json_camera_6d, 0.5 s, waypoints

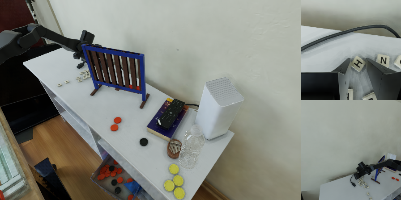R -280 -203 1005, 35 21 92, 84 38 -40, 21. Camera 567, -1 -72 -70
{"arm": {"position": [-0.280, -0.203, 1.005], "rotation": [0.426, -0.904, 0.042, 0.836, 0.376, -0.401], "gripper": 0.021}}

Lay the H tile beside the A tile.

{"arm": {"position": [-0.279, -0.216, 0.990], "rotation": [0.432, -0.900, 0.052, 0.834, 0.377, -0.403], "gripper": 0.016}}
